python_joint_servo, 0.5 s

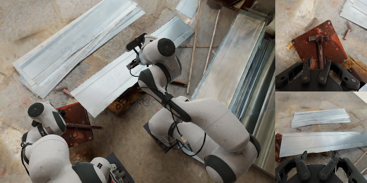R joints -1 -65 -10 -163 -5 126 -7, 345 -303 535, 47 3 -88, 1 -100 -3, 89. L joints 21 -15 -25 -157 -3 146 -43, 400 247 302, 5 9 -99, 66 -75 -4, 54. Camera -17 -17 1343, 25 -21 -94, -64 -77 0
right.servo_j([-0.022, -1.134, -0.178, -2.847, -0.088, 2.203, -0.120])
right.gripper.move(0.089)
left.servo_j([0.366, -0.266, -0.439, -2.740, -0.047, 2.540, -0.749])
left.gripper.move(0.054)

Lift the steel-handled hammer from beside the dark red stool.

left.servo_j([0.445, -0.091, -0.487, -2.745, 0.106, 2.710, -0.916])
